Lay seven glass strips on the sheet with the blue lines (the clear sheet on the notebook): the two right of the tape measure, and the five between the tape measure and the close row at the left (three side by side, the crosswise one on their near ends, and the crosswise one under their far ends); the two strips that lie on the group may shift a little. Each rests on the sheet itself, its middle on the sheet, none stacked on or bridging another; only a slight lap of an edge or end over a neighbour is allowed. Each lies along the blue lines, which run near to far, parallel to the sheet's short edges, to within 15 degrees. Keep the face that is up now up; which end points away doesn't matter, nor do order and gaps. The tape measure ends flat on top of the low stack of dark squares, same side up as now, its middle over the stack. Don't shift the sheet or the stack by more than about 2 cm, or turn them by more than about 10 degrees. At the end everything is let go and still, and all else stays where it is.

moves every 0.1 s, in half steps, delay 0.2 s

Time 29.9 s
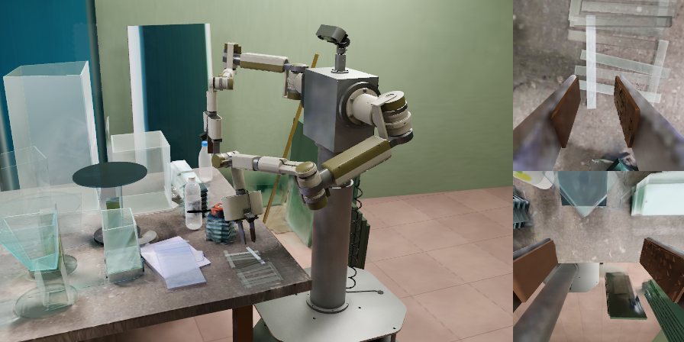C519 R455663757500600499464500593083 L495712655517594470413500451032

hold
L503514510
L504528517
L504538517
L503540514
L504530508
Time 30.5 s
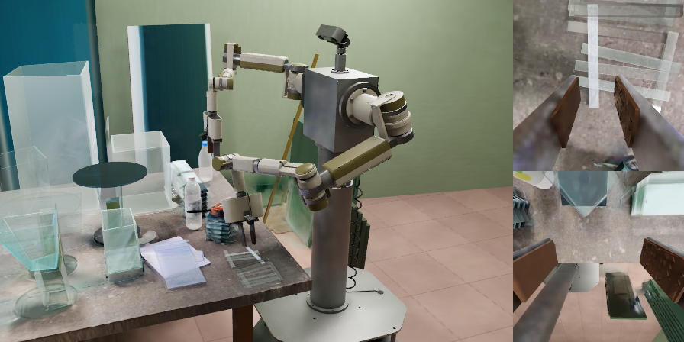C519 R455663757500600499464500593083 L495716658516594470413500452032

L501520503
L500510500500500500475
L502502501500500500475
L500500500500500500492
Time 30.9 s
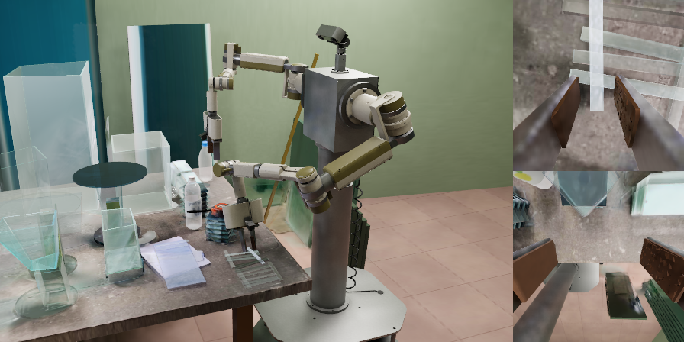C519 R455663757500600499464500593083 L496721658517594470413500451015

L500500500500500500495
L500500500500500500495
L500500500500500500495
hold
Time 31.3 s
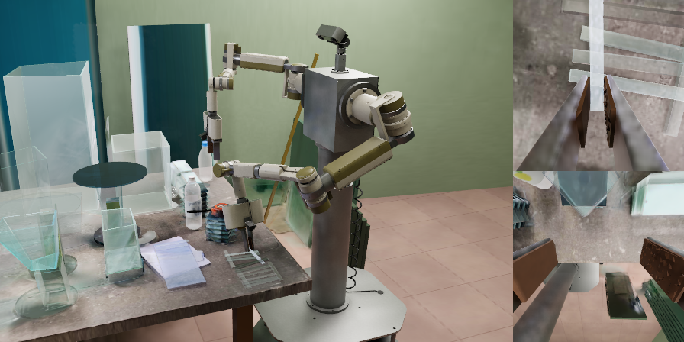C519 R455663757500600499464500593083 L496721658517594470413500451012

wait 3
L501486498514500507490
L501472498527500514490
L500464487532498518490
L502462490535498520490
L502462488534498519490
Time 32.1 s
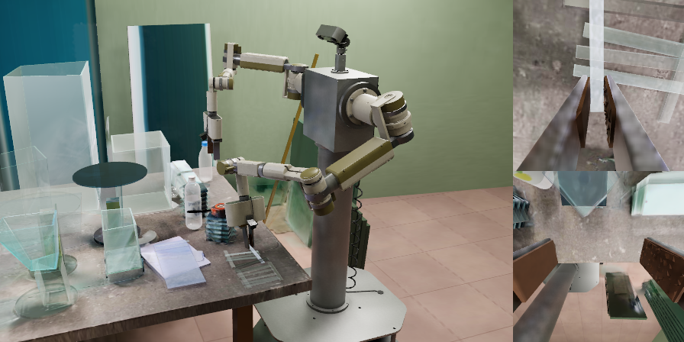C519 R455663757500600499464500593083 L496717660508599486412500452012

L503462486534498519490
L499460497525500514490
L493458508514500507490
L487462519505500504490
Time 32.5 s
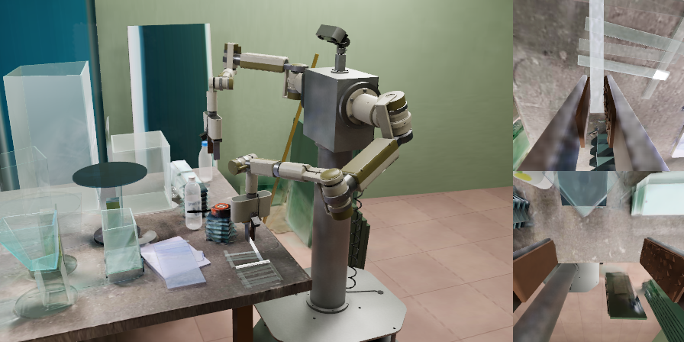C519 R455663757500600499464500593083 L496709658495599509413500451012

L486468520
L493482514
L499494504
hold
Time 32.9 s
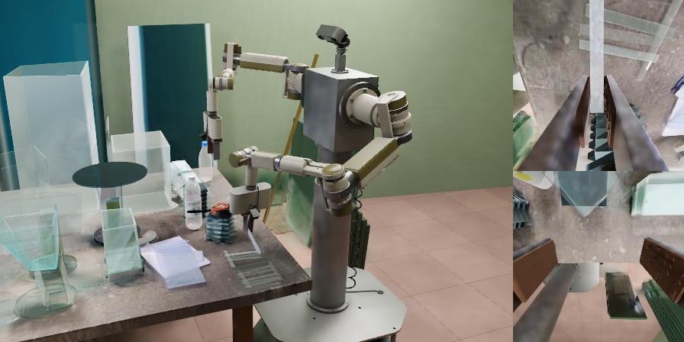C519 R455663757500600499464500593083 L493702663493599512412500452012

hold
L483502487495520496490
L467506475489542494490
L447508463482560496490
L441510459478574496490
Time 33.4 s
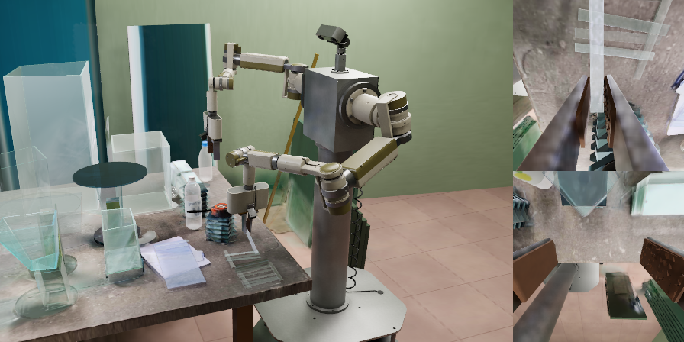C519 R455663757500600499464500593083 L490703659497600509406500466012

L436510459477578500490
L436512461478578502490
L437512462478576507490
L437512462478576509490
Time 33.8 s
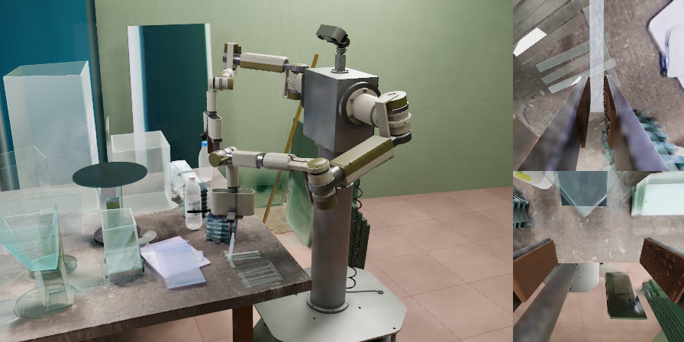C519 R455663757500600499464500593083 L477705650498600493403500524012

L440514461478576513490
L442514461481576516490
L446516463485578518490
L446516461487578519490
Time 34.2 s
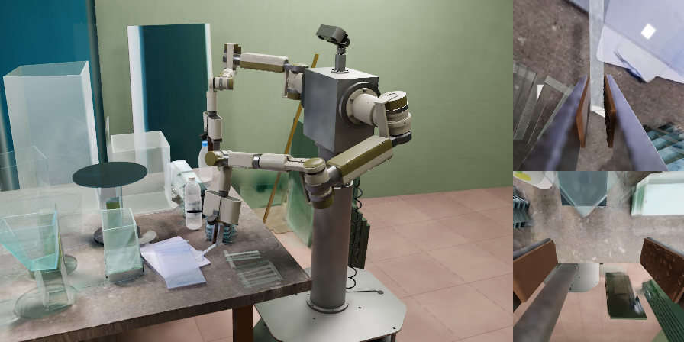C519 R455663757499600499464500593083 L464708642481597482433500574012

L444522449493546512490
L439530441499514504490
L449534453
L465536468
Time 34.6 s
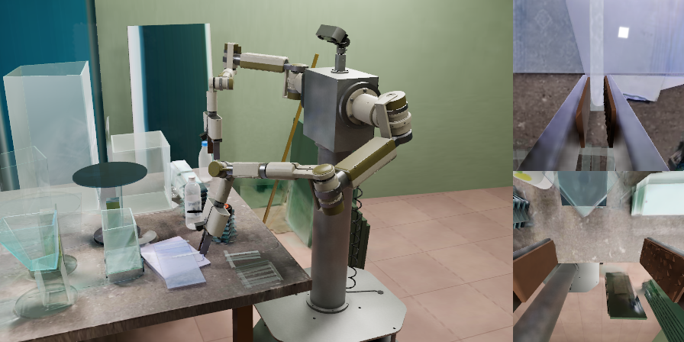C519 R455663757500600499464500593083 L451712631466593487464501593012

L484530486
L497520497
L499510502
hold
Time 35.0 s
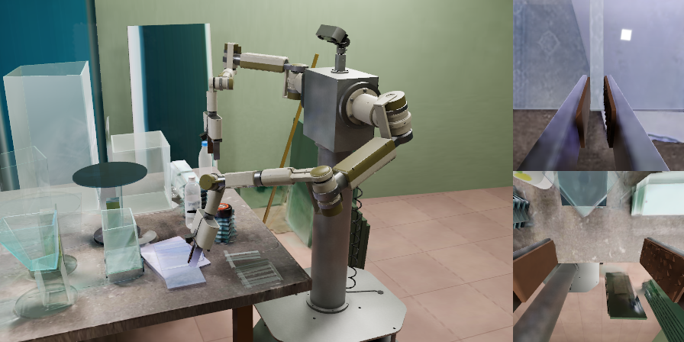C519 R455663757500600499464500593083 L446718628466593487464500593012

hold
hold
L500498500500502500514
L500498500500502500511
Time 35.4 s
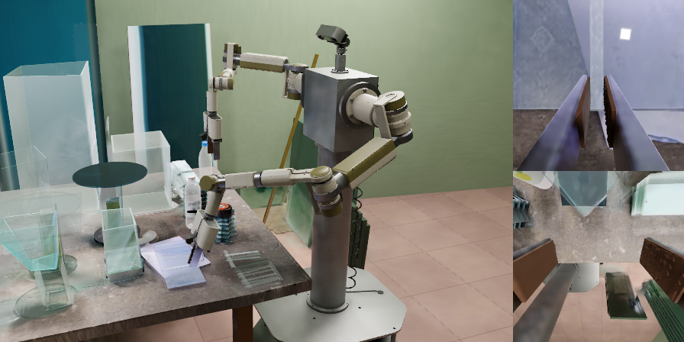C519 R455663757500600499464500593083 L446718628466593487464500593012

L507480503
L514462507
L552460528499500502509
L588464545499502504509
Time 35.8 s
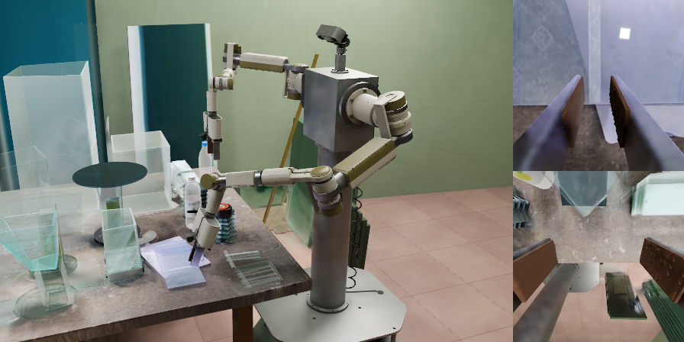C519 R455663757500600499464500593083 L448715629466593487465500594024

L609476558499504504523
L618488561498504506520
L619498564499506504515
L616504562499506502510
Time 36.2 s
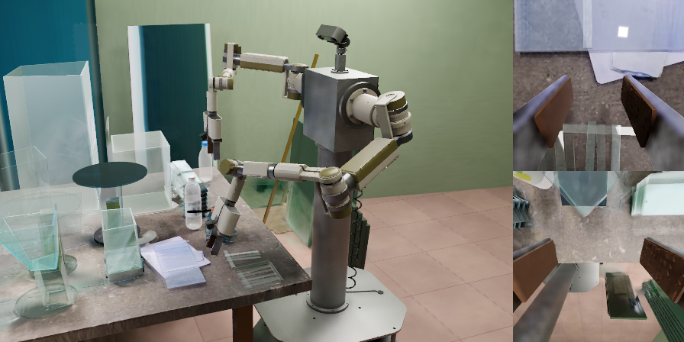C519 R455663757499600499464500593083 L469709641463592486466500594052

L566518535
L519530511
L503520499
L502506501
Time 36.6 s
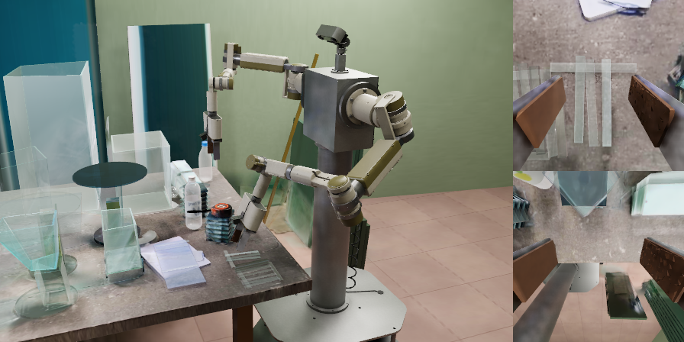C519 R455663757499600499464500593083 L484713648462591487468500595061

hold
hold
L501514496
L500526494
L501532496
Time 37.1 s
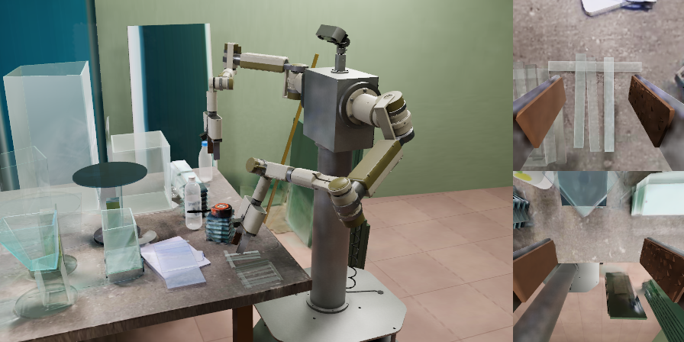C519 R455663757499600499464500593083 L484714648462591487468500595061

L501532498
L502524501
L502516501
L502508501500500500467
